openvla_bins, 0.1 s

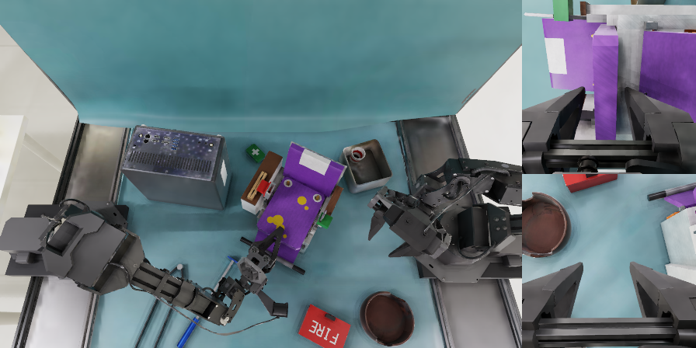R 255 143 658, -34 69 64, -73 -62 28, 45. L 43 143 745, 62 -72 32, 0 41 91, 39. Camera 860, 0 -42 -91

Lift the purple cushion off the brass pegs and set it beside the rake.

128 128 128 128 128 128 156 128 128 128 128 129 129 0
